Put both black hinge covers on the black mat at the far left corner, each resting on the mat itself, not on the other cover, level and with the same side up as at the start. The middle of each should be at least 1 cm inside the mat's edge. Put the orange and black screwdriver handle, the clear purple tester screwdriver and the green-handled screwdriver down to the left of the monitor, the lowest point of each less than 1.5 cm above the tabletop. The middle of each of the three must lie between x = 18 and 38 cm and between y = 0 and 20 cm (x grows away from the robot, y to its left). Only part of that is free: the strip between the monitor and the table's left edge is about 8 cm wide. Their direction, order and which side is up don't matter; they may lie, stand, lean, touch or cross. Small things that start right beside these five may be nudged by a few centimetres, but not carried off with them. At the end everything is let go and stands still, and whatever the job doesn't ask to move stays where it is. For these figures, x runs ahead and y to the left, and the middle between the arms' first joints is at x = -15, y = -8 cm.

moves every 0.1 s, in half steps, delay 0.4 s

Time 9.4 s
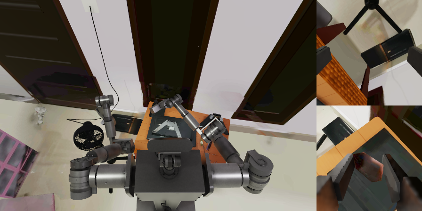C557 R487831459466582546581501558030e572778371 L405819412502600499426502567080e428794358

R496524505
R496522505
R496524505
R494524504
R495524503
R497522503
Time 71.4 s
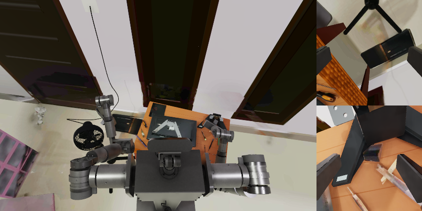C557 R595829417513579560586521453060e590815307 L405819412502600499426502568080e428794358

R503514503499508504486
R503514503499506504495
R501514503499504504500
R504514501499506502500e512502502
R504514501497506501500e513502504
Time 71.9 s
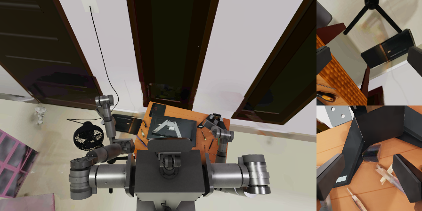C557 R596830417514579559584522451048e590815307 L405819412502600499426502568080e428794358

R503510503
R503508505500502500500
R503508505
R501508504
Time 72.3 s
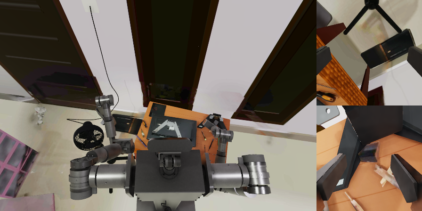C557 R597833417515580558581523446048e590815307 L405819412502600499426502568080e428794358

R501508503499502502500
R501508503
R501506503e514502503
R501504503e516502503
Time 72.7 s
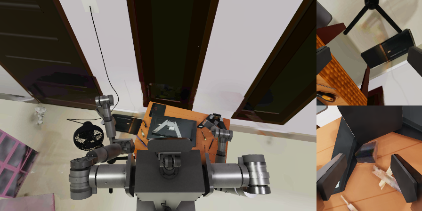C557 R597835418516581557581523445048e591815307 L405819412502600499426502568080e428794358

R503504505
R501506504
R501506504
R501504503
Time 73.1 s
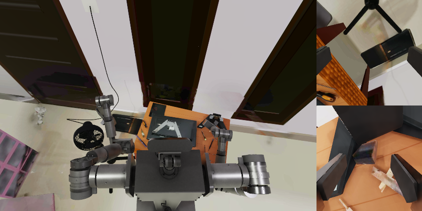C557 R598836419516581557580523445048e592816307 L405819412502600499426502568080e428794358

R501504503
R501504504
R501506503
R501506503
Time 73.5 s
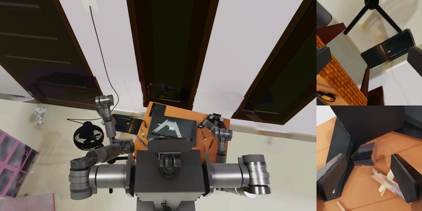C557 R598837419516581556580523444048e592816307 L405819412502600499426502568080e428794358

R501504503
hold
hold
hold
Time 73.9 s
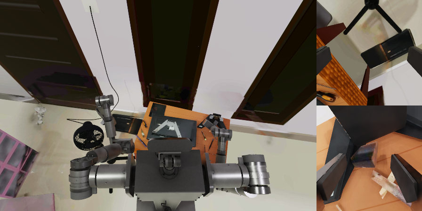C557 R598838420516581557580523445048e593816307 L405819412502600499426502568080e428794358

hold
R501502504
R500502506
R497502508
R497502508
R498502506
